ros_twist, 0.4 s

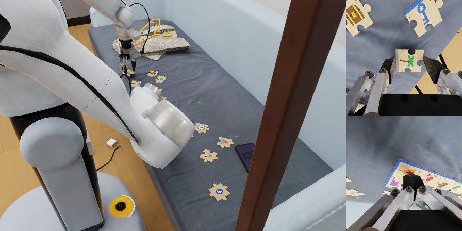R 397 84 11, 42 22 -88, -47 89 0, 0. L 382 599 33, 0 1 -100, -90 -43 0, 52. Camera 81 -682 823, 30 70 -64, 92 -40 -1

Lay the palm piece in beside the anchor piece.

right_twist: {linear: {x: 0.000, y: 0.000, z: 0.000}, angular: {x: 0.00, y: 0.00, z: 0.00}}
right_gripper: {position: 0.000}
left_twist: {linear: {x: 0.056, y: -0.105, z: 0.022}, angular: {x: 0.00, y: 0.00, z: 0.48}}
left_gripper: {position: 0.041}
